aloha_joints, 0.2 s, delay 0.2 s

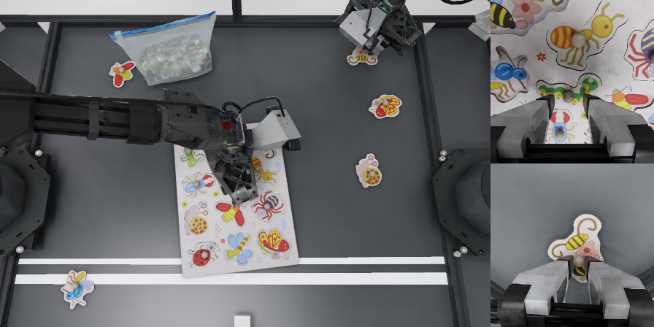R joints -63 22 17 0 53 -106, 344 -279 16, -3 3 -100, 73 69 -1, 11. L joints 8 30 1 -2 63 -16, 51 27 25, -4 7 -100, -91 -42 1, 31. Camera -130 -13 704, 29 1 -96, 0 -100 -1
[0.131, 0.522, 0.023, -0.037, 1.094, -0.287, 0.53, -1.103, 0.388, 0.300, 0.008, 0.923, -1.843, 0.19]

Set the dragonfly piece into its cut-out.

[0.194, 0.319, 0.193, -0.024, 1.091, -0.052, 0.54, -0.978, 0.282, 0.302, 0.006, 1.013, -1.918, 0.00]
